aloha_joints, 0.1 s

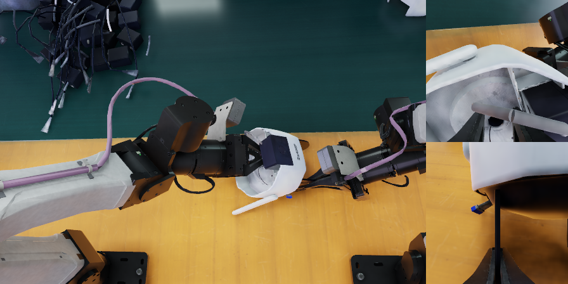R joints 2 103 31 -34 -63 -108, 162 -124 41, -16 88 -44, 98 18 0, 3. L joints -47 83 29 15 24 -52, 196 -28 102, 19 -80 -57, -20 -60 77, 22. Camera -12 -15 690, 37 11 -92, 2 -99 -11
[-0.812, 1.443, 0.513, 0.254, 0.426, -0.910, 0.25, 0.040, 1.795, 0.534, -0.591, -1.094, -1.879, 0.03]

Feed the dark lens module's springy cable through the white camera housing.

[-0.762, 1.418, 0.605, 0.018, 0.394, -0.816, 0.20, 0.040, 1.795, 0.534, -0.591, -1.094, -1.879, 0.00]
